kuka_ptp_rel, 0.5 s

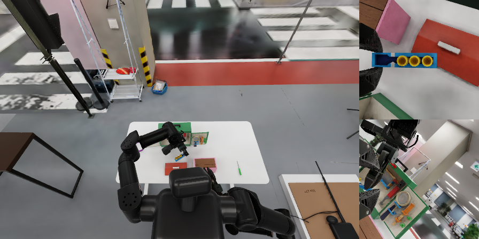R joints 11 -59 73 -120 -46 -66 -21, 285 -130 215, 93 35 7, 29 -64 -71, 35. L joints -84 24 -84 -88 -91 -74 -6, 445 2 126, 6 -28 -96, 88 47 -9, 25. Camera -114 14 1263, 62 3 -79, 2 -100 -2

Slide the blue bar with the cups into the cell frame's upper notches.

R: PTP_REL {A1 -0.48, A2 0.17, A3 -0.14, A4 -0.22, A5 -0.30, A6 0.65, A7 -0.15}
R: GRIP(35.1)
L: PTP_REL {A1 3.90, A2 6.46, A3 5.46, A4 -9.17, A5 20.90, A6 9.26, A7 -21.13}
L: GRIP(0.0)
